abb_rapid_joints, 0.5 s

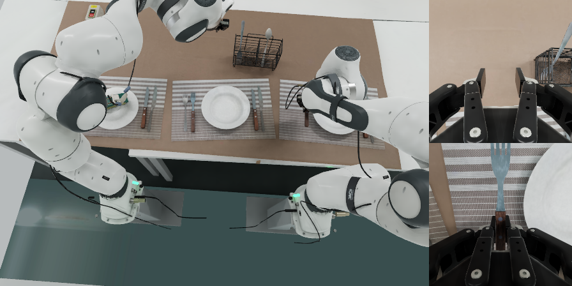R joints 15 -30 -8 -161 -5 131 16, 341 -355 75, 0 1 -100, -5 -100 -1, 14. L joints -25 5 -15 -110 27 138 -52, 587 59 228, 50 0 -87, -1 -100 0, 42. Camera -184 -3 1022, 35 2 -94, 7 -100 1
T_ROB_R: MoveAbsJ [15.3,-29.7,-7.6,-160.9,-5.1,131.4,15.9], vmax, fine, tool0;
T_ROB_R: g_MoveTo 14.3;
T_ROB_L: MoveAbsJ [-25.4,5.1,-14.6,-110.2,27.3,138.0,-52.1], vmax, fine, tool0;
T_ROB_L: g_MoveTo 42.4;

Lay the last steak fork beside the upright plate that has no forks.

T_ROB_R: MoveAbsJ [15.1,-28.7,-7.8,-160.7,-5.1,131.8,14.5], vmax, fine, tool0;
T_ROB_R: g_MoveTo 0.3;
T_ROB_L: MoveAbsJ [-25.6,5.4,-14.3,-109.6,27.5,137.8,-52.0], vmax, fine, tool0;
